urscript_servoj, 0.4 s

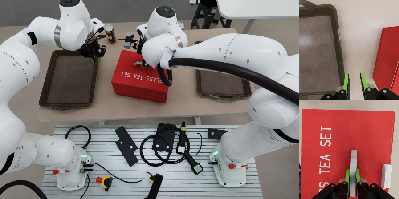R joints 10 -3 32 -122 14 133 -44, 419 6 158, 5 25 -97, 98 -18 0, 14. L joints -12 -14 -9 -131 -2 119 -17, 447 246 176, 0 0 -100, -1 -100 0, 25. Camera -151 -9 959, 42 0 -91, -4 -100 -1
servoj([0.1790, -0.0610, 0.5614, -2.1207, 0.2440, 2.3254, -0.7757]) # right
rq_move(216) # right
servoj([-0.2010, -0.2471, -0.1562, -2.2857, -0.0407, 2.0715, -0.2967]) # left
rq_move(182) # left

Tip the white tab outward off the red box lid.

servoj([0.1848, -0.0289, 0.5485, -2.0751, 0.2742, 2.2740, -0.9619]) # right
rq_move(255) # right
